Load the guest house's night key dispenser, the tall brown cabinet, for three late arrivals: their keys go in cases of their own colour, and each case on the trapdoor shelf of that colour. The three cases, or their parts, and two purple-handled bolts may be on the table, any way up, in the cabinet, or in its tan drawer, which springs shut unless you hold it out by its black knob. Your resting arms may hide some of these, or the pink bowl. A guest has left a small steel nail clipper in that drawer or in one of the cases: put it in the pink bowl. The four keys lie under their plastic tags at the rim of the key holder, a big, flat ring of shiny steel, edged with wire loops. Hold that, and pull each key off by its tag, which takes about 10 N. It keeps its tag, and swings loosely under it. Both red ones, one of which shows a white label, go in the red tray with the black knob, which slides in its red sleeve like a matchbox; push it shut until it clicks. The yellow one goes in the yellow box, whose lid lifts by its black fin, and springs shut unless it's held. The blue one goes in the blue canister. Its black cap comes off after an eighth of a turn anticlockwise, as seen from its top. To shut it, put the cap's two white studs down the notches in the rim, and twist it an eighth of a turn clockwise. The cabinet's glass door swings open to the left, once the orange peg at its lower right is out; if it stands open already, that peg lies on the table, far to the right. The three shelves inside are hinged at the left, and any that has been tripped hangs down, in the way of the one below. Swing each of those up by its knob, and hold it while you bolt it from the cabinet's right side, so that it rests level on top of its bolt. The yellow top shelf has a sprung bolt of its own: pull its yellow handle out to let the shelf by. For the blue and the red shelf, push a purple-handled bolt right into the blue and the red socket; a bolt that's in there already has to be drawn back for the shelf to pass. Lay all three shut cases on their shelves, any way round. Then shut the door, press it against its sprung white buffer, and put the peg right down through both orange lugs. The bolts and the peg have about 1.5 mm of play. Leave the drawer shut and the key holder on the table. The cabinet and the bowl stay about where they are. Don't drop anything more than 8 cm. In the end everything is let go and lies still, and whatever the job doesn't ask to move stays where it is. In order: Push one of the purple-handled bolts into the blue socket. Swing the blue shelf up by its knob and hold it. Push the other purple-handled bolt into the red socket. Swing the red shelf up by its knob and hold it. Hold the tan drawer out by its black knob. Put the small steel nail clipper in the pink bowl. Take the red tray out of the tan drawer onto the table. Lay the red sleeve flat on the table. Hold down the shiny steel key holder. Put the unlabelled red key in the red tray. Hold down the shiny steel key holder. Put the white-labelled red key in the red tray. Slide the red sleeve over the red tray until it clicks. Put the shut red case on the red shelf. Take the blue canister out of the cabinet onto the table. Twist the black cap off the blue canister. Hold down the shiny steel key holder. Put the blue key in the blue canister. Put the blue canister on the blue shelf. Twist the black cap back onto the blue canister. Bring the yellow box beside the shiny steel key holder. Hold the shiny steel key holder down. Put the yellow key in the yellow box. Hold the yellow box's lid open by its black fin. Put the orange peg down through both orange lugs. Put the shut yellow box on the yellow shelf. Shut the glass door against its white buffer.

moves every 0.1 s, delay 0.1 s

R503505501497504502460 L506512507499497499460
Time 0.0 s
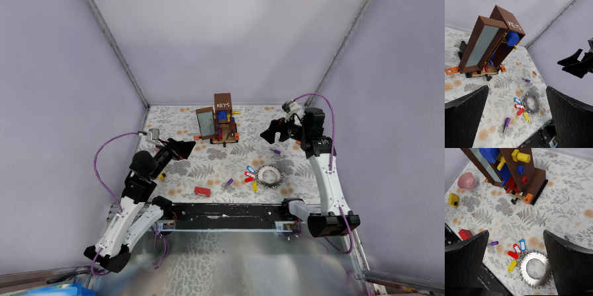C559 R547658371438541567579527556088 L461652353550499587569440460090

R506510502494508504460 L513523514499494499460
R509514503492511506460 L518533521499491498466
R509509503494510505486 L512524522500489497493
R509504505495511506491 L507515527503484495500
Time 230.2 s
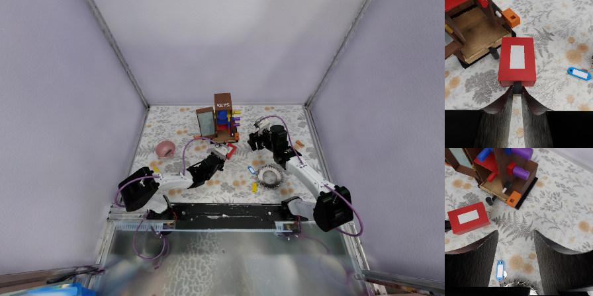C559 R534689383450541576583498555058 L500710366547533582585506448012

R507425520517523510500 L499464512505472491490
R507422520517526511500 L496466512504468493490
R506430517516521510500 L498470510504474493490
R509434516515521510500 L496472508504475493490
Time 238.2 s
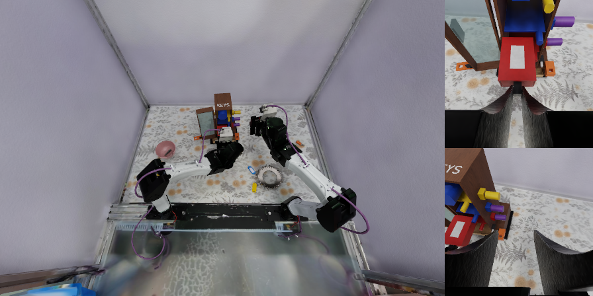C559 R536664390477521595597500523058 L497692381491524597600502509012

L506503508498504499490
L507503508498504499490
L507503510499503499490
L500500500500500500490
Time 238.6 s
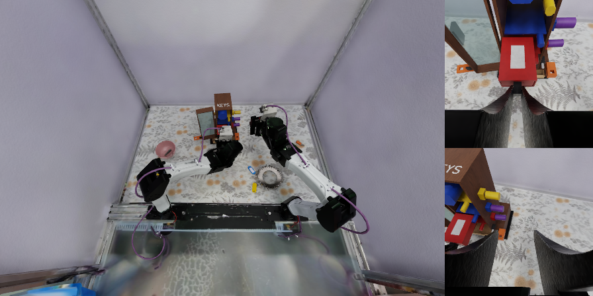C559 R536664390477521595597500523058 L496692382491524597600503508012

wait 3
L500501496500500500490
L501502492
L501502492
L504502492
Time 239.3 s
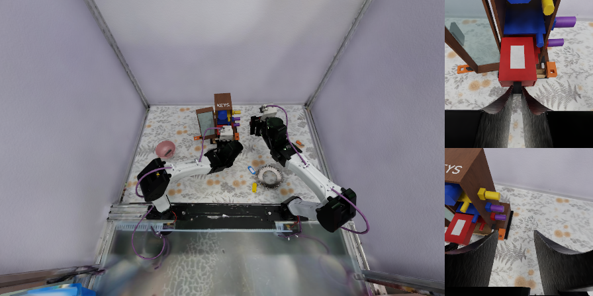C559 R536664390477521595597500523058 L496692382491524597600504508012

L506503494
L507504494
L510505495
L511506495499501499490
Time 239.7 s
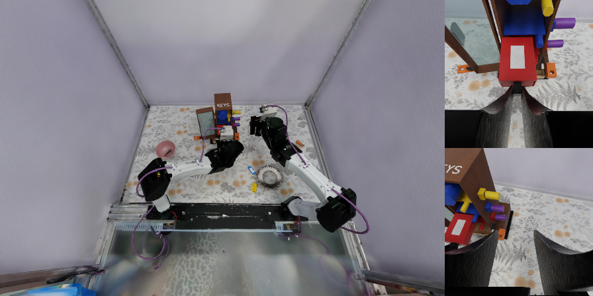C559 R536664390477521595597500523058 L497692382491523597600504509012

L510505495
L507504494
L505503494
L504503494
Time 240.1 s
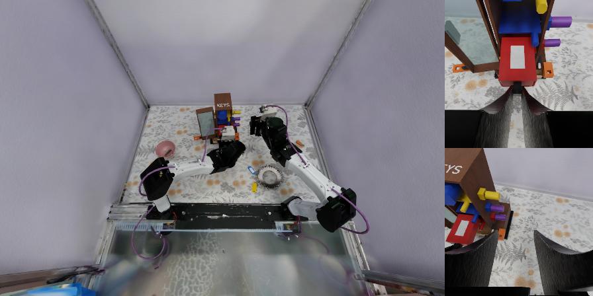C559 R536664390477521595597500523058 L499693382491523597600503509012

L504502494
L504503494
L504503494
L503503494
L503503494
L503503494
L503503494
L503503494
L503503494
L502502496
hold
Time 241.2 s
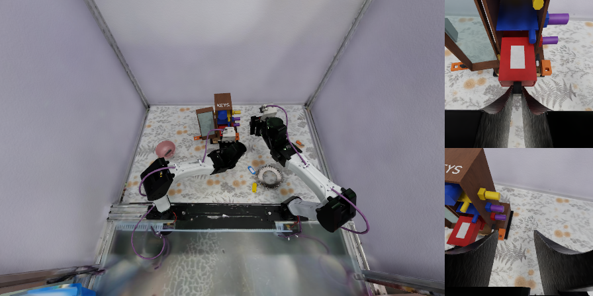C559 R536664390477521595597500523058 L500693381492524597600503508012

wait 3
L499500503
L499500506
L499500508
L499499511
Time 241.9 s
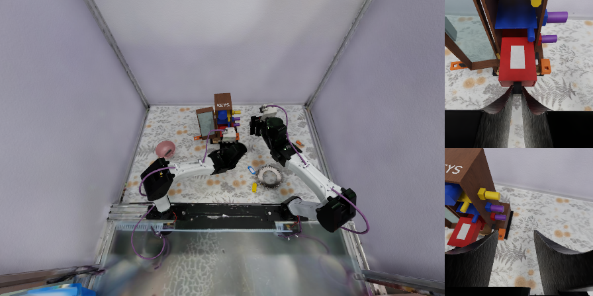C559 R536664390477521595597500523058 L500694381492524597600503507012

L498498513
L498498515501499500490
L499498514
L501498514
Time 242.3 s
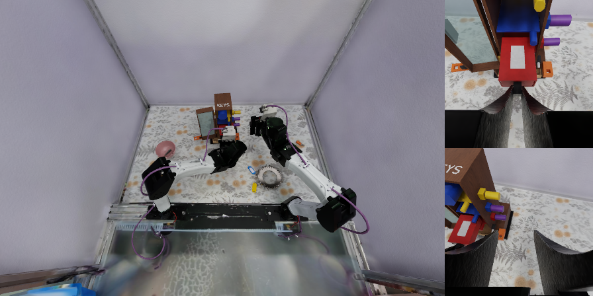C559 R536664390477521595597500523058 L499694383490524597600504509012

L501498514
L501498515
L501498515
L501500514500503498490
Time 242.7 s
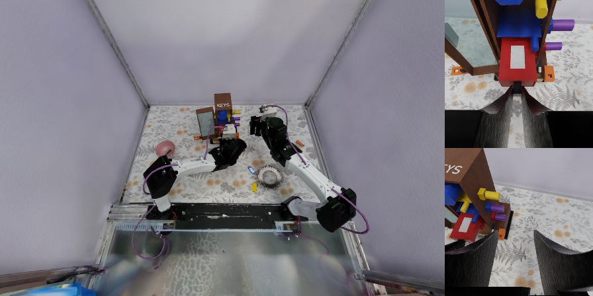C559 R536664390477521595597500523058 L499694386488523597599504511012

L502499513500504498490
L503500513500504498490
L503501513500504499490
L503502514499504499490
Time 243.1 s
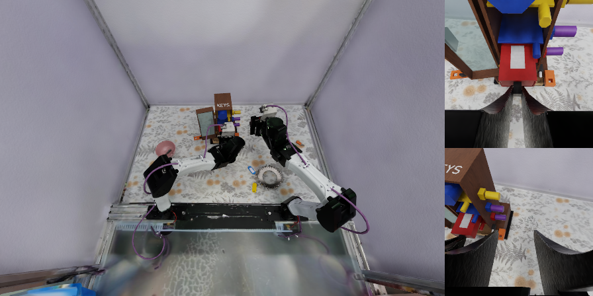C559 R536664390477521595597500523058 L498693389488523597599503511012

L503502514499504499490
L503500515500504499490
L504498513500504498490
L504498514500504498490
